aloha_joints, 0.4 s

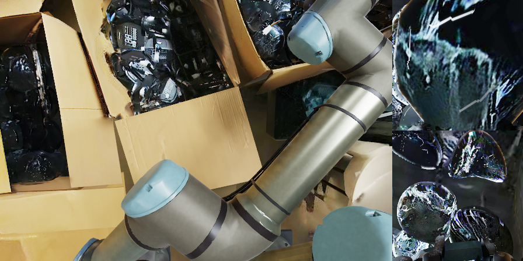R joints 65 -47 57 -102 -81 222, 785 -392 349, 10 13 -99, -91 -40 -14, 39. L joints 48 -29 28 -95 -87 -145, 761 -263 316, 10 -3 -99, -97 -24 -9, 59. Camera 532 28 944, -10 0 -99, -4 -100 1
[0.842, -0.504, 0.487, -1.658, -1.525, -2.523, 0.68, 1.136, -0.824, 0.986, -1.778, -1.408, 3.870, 0.44]

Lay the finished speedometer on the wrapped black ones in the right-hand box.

[0.851, -0.418, 0.458, -1.694, -1.566, -2.515, 0.67, 1.149, -0.736, 0.973, -1.801, -1.437, 3.886, 0.45]
